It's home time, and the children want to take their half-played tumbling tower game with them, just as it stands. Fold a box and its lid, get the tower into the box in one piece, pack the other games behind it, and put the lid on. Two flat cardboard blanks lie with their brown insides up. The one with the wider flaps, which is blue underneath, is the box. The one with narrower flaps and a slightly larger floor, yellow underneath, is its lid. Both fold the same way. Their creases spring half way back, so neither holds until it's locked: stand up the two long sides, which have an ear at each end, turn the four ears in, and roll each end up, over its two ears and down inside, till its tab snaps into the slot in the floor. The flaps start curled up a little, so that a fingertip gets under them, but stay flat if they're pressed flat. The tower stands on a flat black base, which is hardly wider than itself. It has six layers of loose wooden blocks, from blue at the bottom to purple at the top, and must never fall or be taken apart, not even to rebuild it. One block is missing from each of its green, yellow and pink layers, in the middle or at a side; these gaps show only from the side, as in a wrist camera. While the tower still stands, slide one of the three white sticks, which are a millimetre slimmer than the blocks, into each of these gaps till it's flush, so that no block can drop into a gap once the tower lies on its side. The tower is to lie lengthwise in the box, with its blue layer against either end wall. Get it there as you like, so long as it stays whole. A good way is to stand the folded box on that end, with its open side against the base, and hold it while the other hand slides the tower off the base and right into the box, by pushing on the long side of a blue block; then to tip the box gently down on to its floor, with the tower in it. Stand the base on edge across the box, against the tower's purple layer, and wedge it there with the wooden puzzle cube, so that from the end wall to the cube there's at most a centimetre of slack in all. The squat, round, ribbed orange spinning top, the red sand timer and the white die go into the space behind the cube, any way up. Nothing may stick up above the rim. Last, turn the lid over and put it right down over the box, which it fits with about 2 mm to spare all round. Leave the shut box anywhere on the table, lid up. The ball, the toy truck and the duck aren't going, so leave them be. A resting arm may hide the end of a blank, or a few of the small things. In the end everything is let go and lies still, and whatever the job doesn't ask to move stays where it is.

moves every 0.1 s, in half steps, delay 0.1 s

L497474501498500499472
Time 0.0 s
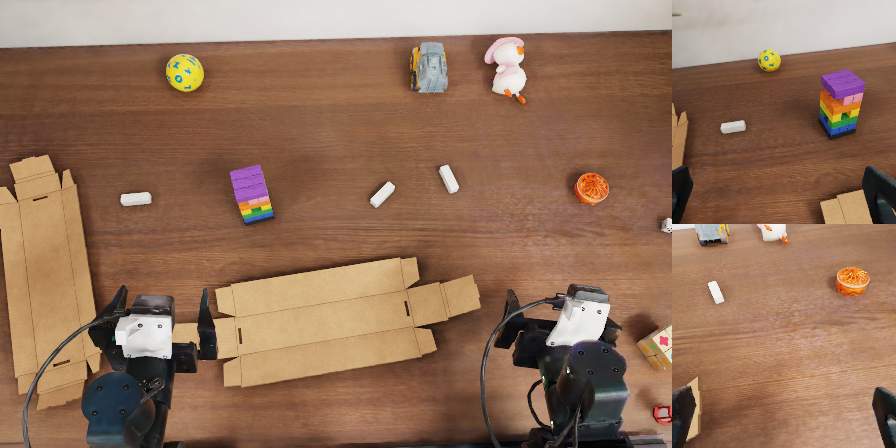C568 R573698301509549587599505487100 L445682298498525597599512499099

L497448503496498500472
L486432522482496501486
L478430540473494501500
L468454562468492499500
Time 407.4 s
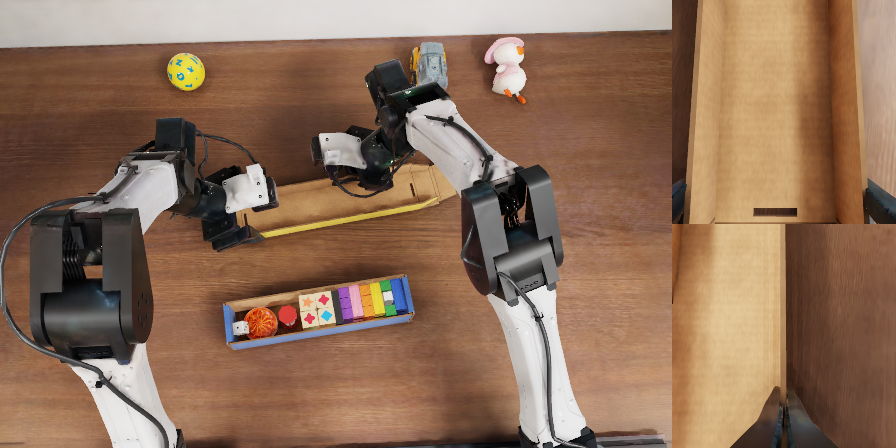C568 R497724355442581491482498598003 L467723339555583512519502402075

R545598472487504466498 L497506501499500502494
R545600472487504466498 L498506499499500502494
R545598472487504466498 L498506499499500502495
R545598472487504466498 L498506499499500502507
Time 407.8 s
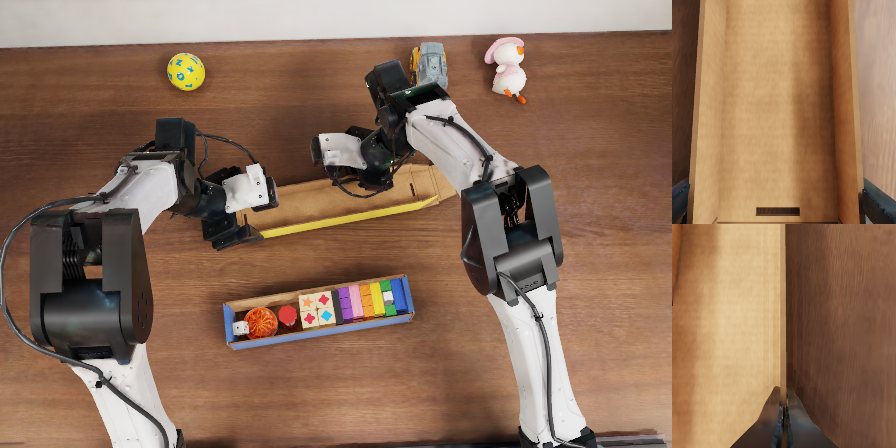C568 R497724355442581491482498598003 L467723339555583513519502402073

R545600472487504466498 L498506499
R545600472487504466498 L497504501
R545600472487504466498 L497506501
R545600472487504466498 L497504501
R545600472487504466498 L497506501
R545600472487504466498 L497506501
R545600472487504466498 L497506501
R545600472487504466498 L497504501
R539580476489502471498 L497504501
R530562481490502478498 L497506501
R524544486492502483498 L497506501
R515528491496502489498 L497504501
R508510497498502495498 L497504501
R503492499498500499498 L497506501
R503492499 L497506501
R502494501 L497504501
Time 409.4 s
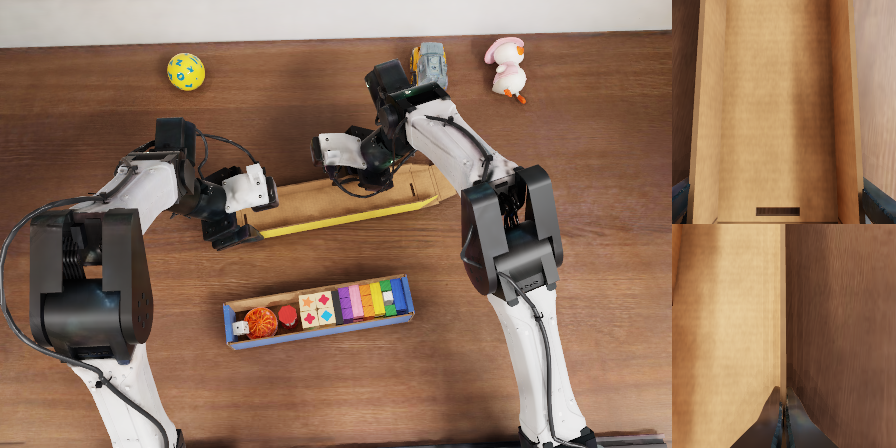C568 R497724355443581491482498598003 L467723339555583513519502402073

R502494501 L497504501
R502494501 L497504501
R504494502 L497504501
R504494502 L497504501
R502494501 L497504501
R502494501 L497504501
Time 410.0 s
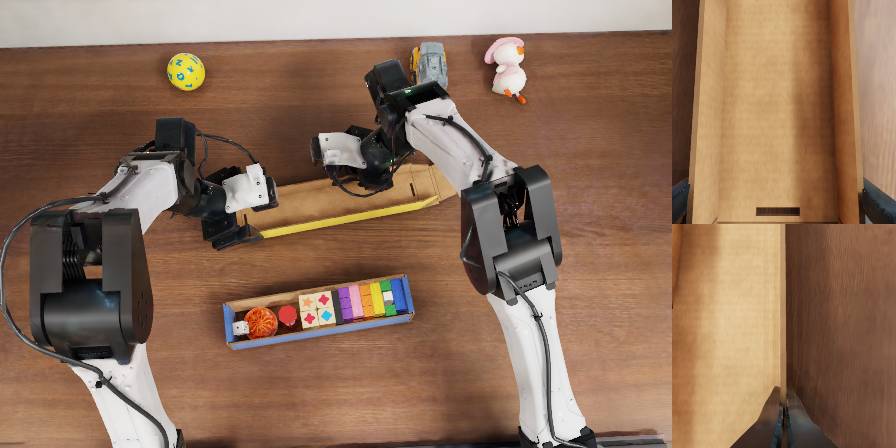C568 R497724355443581491482498598003 L467723339555583513519502402073

R502494501 L497504501
R502494501 L497504501
R500492500503500497536 L497504501
R497492501506500496536 L497504501
R496492498506500496521 L499504502
R494494493 L499504502
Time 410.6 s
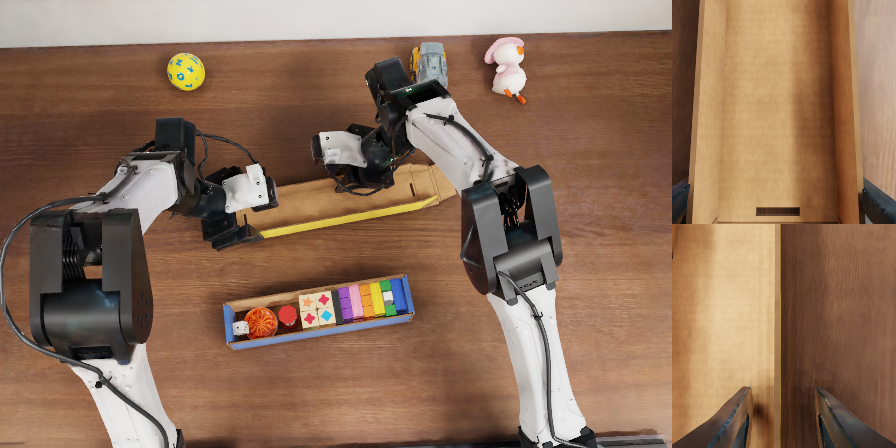C568 R498724356444582492482497598037 L467723339555583513519502402073

R494468489 L499504502
R494442489 L499504502
R521416492501500498500 L499504502
R540390504506502501500 L499504502
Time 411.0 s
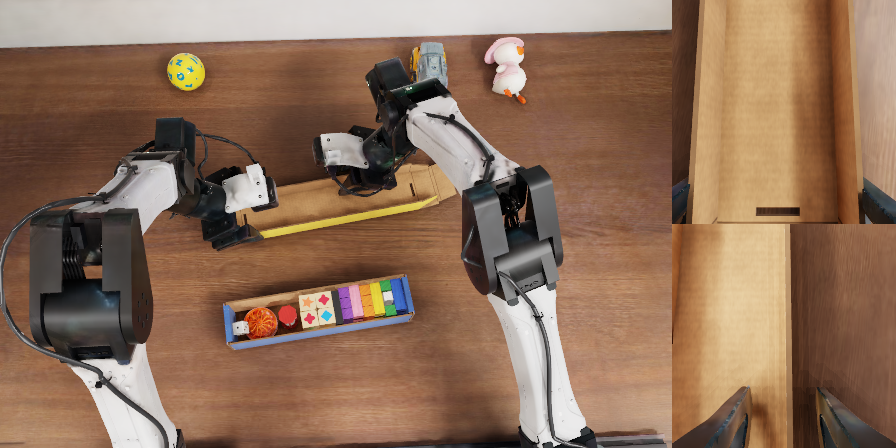C568 R501724353449585488482503598037 L467723339555583513519502402073

R554394515513500506500 L499504502
R568412519517500505500 L499504502
R571438512514498504500 L499504502
R548458500509496504500 L499504502
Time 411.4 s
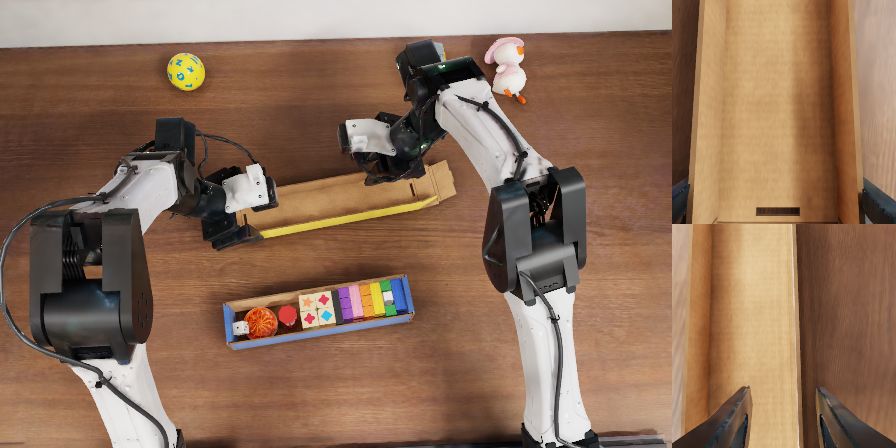C568 R512715356450586491484501599037 L467723339555583513519502402073

R548472491505496504500 L499504502
R554476487503496503500 L499504502
R563474486504496502500 L499504502
R548470491505498502500 L499504502
